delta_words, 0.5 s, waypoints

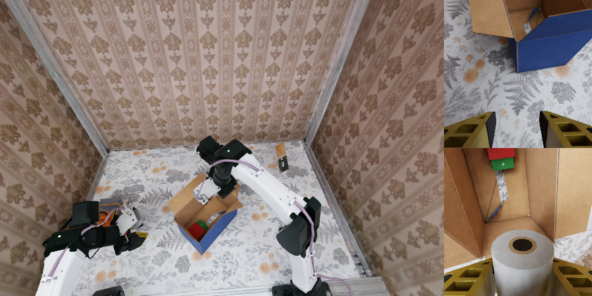R -21 654 401, -16 97 17, -65 -23 72, 37. L -280 706 271, 58 70 42, 58 0 -81, 40. Camera 896, -1 74 67, 100 1 0

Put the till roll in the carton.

R left 17 down 3 away 2 tipaway 1 ccw 7 close 6 L right 0 open 1
